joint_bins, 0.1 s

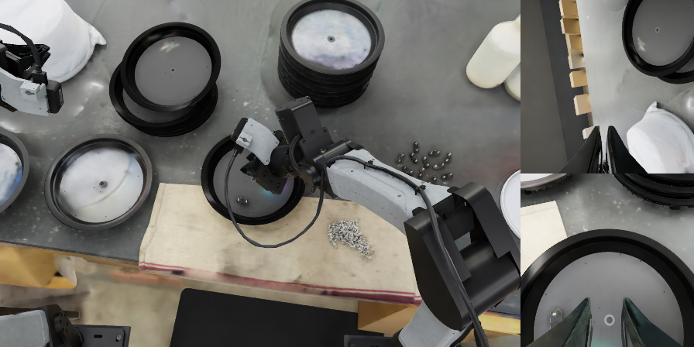R joints 32 103 62 -11 -23 -29, 339 -9 82, 27 63 -73, 93 -37 2, 25. L joints 18 79 73 -25 41 110, 406 317 308, 81 -43 -39, -37 15 -92, 7. Camera -33 -28 840, 42 0 -91, 4 -100 2

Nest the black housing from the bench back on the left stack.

129 130 133 125 130 120 66 128 118 116 128 123 127 5
